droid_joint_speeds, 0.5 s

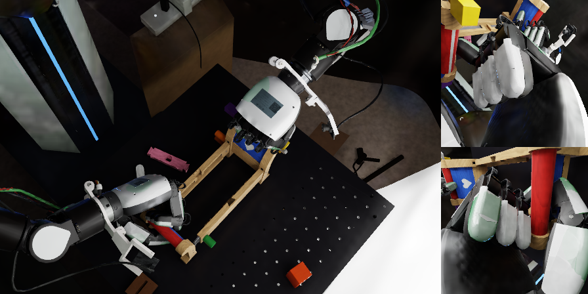R joints -36 -59 66 -73 43 -59, 441 -111 68, 22 10 -97, 1 -100 -10, 7, tips 38 87 67, 39 55 71, 24 75 5, 40 72 -8, 55 70 -19. L joints 15 -69 96 103 -73 -14, 435 132 118, -35 -4 -94, -1 -100 5, 16, tips 18 -93 80, 18 -49 81, 14 -73 18, 31 -73 7, 48 -74 -3. Camera 647 -201 913, -28 30 -91, 73 68 0

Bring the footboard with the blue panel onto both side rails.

[0.00, -0.01, -0.01, 0.00, -0.02, 0.00, 1.00, 0.000, 0.000, 0.000, 0.000, 0.000, 0.000, 0.000, 0.000, 0.000, 0.000, 0.000, 0.000, 0.000, 0.000, 0.000, 0.00, -0.01, 0.02, 0.00, -0.01, -0.01, 1.00, 0.000, 0.000, 0.000, 0.000, 0.000, 0.000, 0.000, 0.000, 0.000, 0.000, 0.000, 0.000, 0.000, 0.000, 0.000]
